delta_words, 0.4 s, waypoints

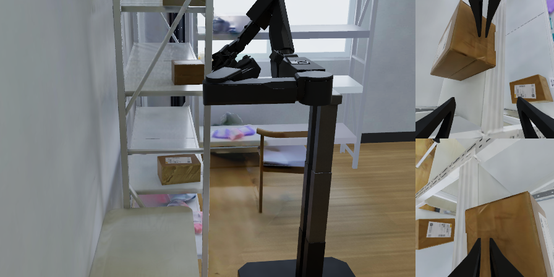R 20 446 2147, -52 43 -74, -60 -80 -4, 10. L 71 440 2017, -67 37 64, 59 79 17, 74. Camera 1030, 0 34 94, 100 0 0

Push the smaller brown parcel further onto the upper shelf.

R left 60 up 3 near 15 tipnear 1 tipleft 1 open 1 L right 10 down 1 away 3 cw 2 open 1
